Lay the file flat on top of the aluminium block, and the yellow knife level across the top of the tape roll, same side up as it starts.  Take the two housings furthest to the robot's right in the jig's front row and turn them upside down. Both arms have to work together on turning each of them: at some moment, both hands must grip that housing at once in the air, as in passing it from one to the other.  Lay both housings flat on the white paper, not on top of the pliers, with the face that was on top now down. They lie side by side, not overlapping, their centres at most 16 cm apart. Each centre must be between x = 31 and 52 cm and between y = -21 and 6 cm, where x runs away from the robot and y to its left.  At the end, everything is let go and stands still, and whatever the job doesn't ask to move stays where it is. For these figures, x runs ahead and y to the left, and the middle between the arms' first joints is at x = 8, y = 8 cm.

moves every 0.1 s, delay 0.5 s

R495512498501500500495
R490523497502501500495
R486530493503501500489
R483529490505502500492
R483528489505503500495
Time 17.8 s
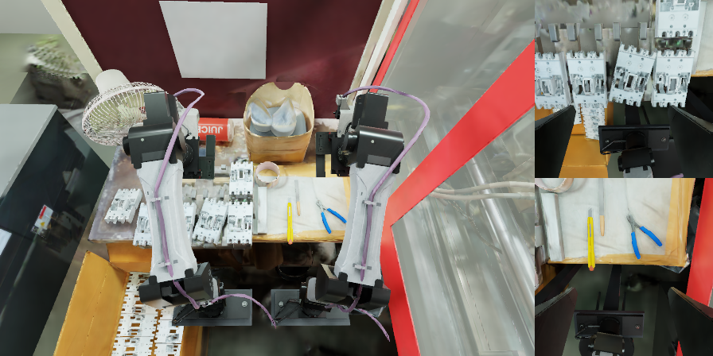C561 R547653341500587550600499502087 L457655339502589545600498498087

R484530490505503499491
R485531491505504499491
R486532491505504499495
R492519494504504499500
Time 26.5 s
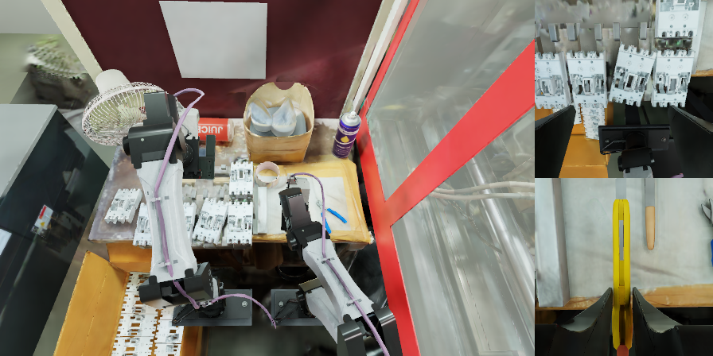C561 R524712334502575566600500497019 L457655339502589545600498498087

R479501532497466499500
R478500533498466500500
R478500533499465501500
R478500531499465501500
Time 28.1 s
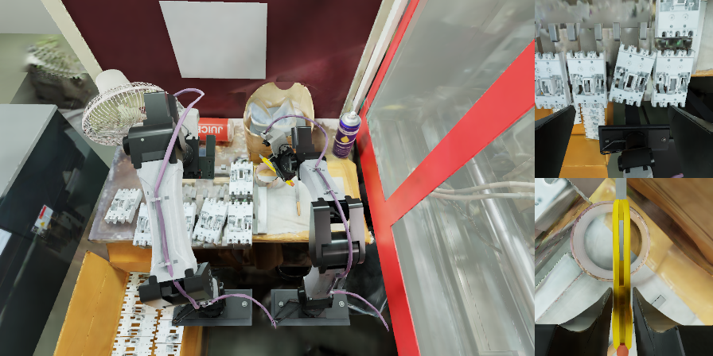C561 R513710374456577546571498571019 L457655339502589545600498498087

R488516498497495502500
R488516496496495502500
R489514496496495502500
R489510496497495502500
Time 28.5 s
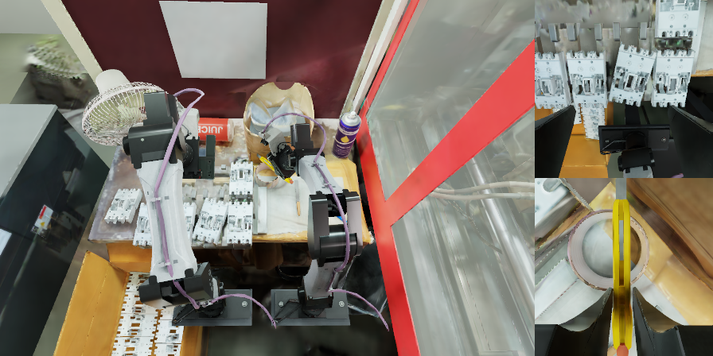C561 R513711376454577545568498573019 L457655339502589545600498498087

R489507496498495502500
R489507496498495502500
R489507496498495502500
R490506496498496502500
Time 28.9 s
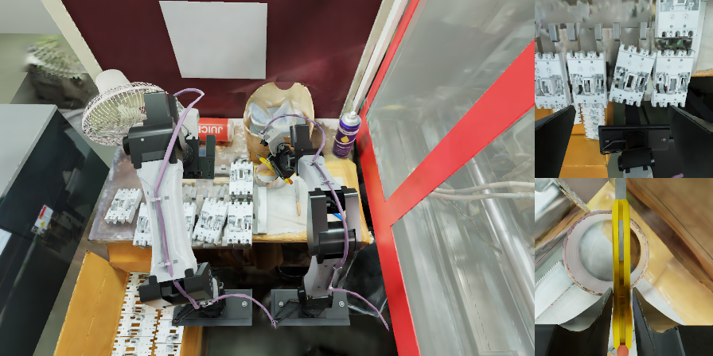C561 R513713376454577544568499573019 L457655339502589545600498498087

R494504497499497502500
R497501498
R499501499
hold
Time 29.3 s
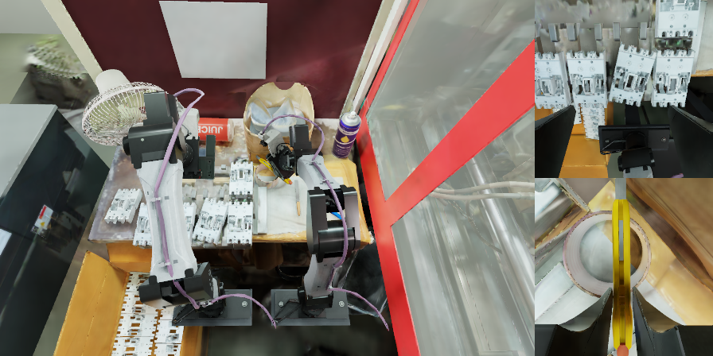C561 R511714376453578543567499574019 L457655339502589545600498498087

hold
R501502499
R501502499
R501502499
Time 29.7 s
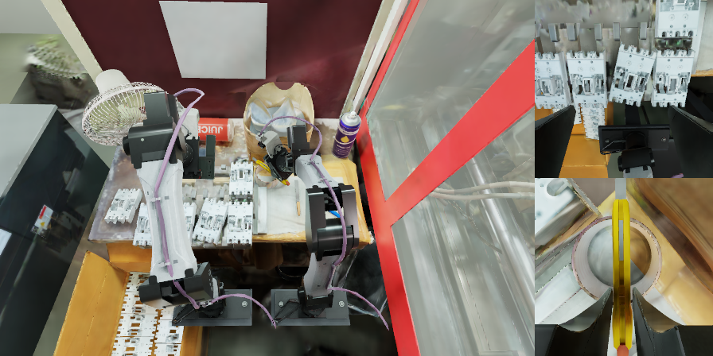C561 R510715375451577541565501576019 L457655339502589545600498498087

R501502498
R501502498
R501502499
R501502499
R501502499
R501502499
R501501499
R501502499
R501501499
R501501499
hold
R500501499499501500517
R500501499499501500517
R500501499499501500511
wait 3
